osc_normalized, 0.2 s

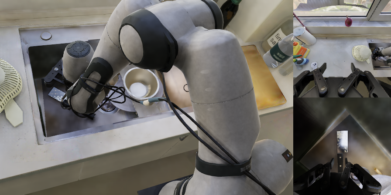R 488 -146 50, 0 0 -100, 71 -70 0, 46. L 351 404 614, 48 -1 -88, -1 -100 1, 89. Camera 4 -8 1073, 37 -37 -85, -31 -92 26

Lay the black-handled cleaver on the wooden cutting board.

[0.002, -0.004, -0.104, 0.001, -0.004, 0.025, 0.07, 0.000, 0.000, 0.000, 0.000, 0.000, 0.000, -1.00]
